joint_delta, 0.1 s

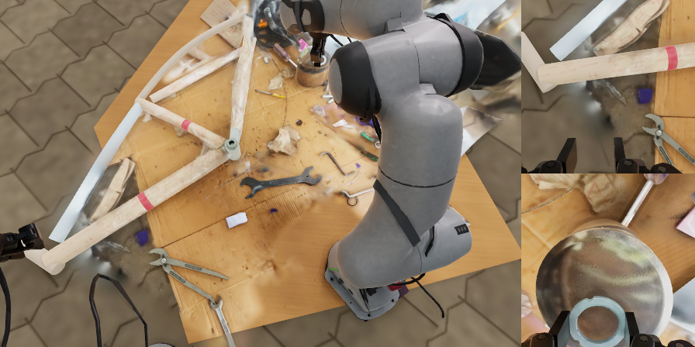R joints -11 34 -9 -94 -4 125 -61, 624 -550 121, -10 -12 -99, 69 -72 2, 47. L joints 5 -52 -1 -153 -1 111 4, 327 327 362, 17 0 -98, 0 -100 0, 33. Camera 57 -29 951, 32 -17 -93, -46 -89 0

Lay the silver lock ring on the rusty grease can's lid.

R487513520524526492473461 L500500500500500500500501
